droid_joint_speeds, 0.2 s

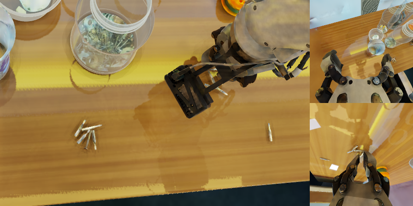R joints -157 97 104 -87 -17 -22 9, 380 -114 16, 0 0 -100, 88 48 0, 10. L joints 109 -80 -121 -134 51 -29 -61, 358 335 218, 79 -24 -57, -27 -96 2, 120. Camera 138 193 847, 21 -23 -95, -5 -97 22

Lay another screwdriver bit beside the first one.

[-0.05, -0.01, 0.00, 0.05, -0.02, 0.00, 0.01, 0.91, 0.00, 0.00, 0.00, 0.00, 0.00, 0.00, 0.00, 0.00]
